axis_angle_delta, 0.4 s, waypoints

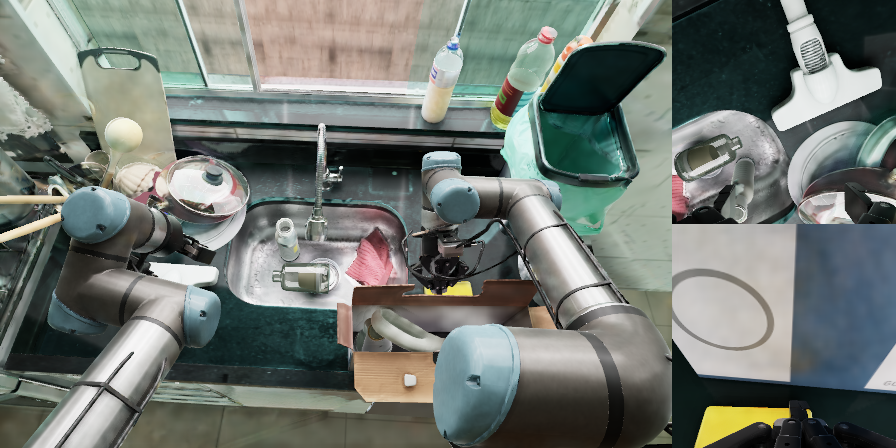R 499 -196 214, -65 -9 -75, -14 99 0, 0. L 538 327 353, 31 -7 -95, 42 91 7, 88. Camera 185 15 1135, 47 2 -88, 5 -100 0

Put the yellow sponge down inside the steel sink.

right position: -2.5 -0.2 -1.4; rotation: -0.19 0.98 -0.09 0.3; gripper: 0.0
left position: 0.0 0.0 0.0; rotation: -0.43 -0.17 0.89 0.1; gripper: 8.7
